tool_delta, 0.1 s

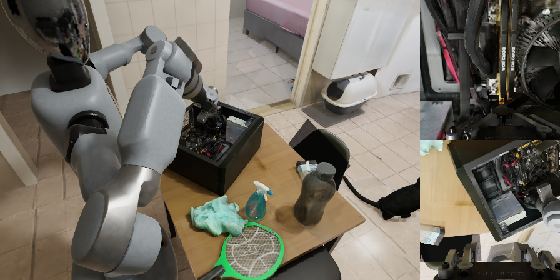R 6 476 691, 32 77 56, -58 -31 76, 47. L 32 935 1109, 15 96 23, -84 0 54, 0. Camera 973, 0 66 75, 100 0 0

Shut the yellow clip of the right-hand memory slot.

R500500500500500500500 L507500499500500501500
